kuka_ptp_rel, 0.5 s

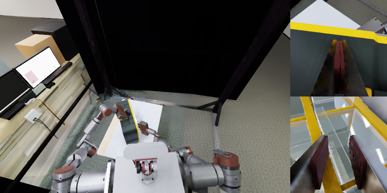R joints 132 -108 -94 -8 109 30 -32, 626 84 96, 61 73 -31, -36 -10 -93, 22. L joints -127 -80 129 -92 -49 74 23, 622 145 330, 26 -63 -73, -92 -39 0, 0. Camera -121 0 1387, 67 -2 -74, -6 -100 -3

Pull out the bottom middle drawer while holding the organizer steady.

R: PTP_REL {A1 -0.37, A2 0.64, A3 -0.46, A4 -1.02, A5 -0.86, A6 0.35, A7 1.53}
R: GRIP(19.2)
